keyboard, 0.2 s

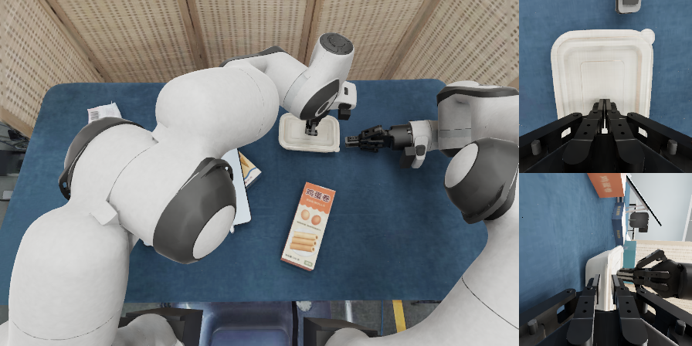R 278 772 421, -96 26 5, -26 -97 0, 15. L 150 759 458, -1 100 1, -10 1 -100, 2. Camera 826, 0 92 38, 100 0 0

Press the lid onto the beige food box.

R> d5 L> x2
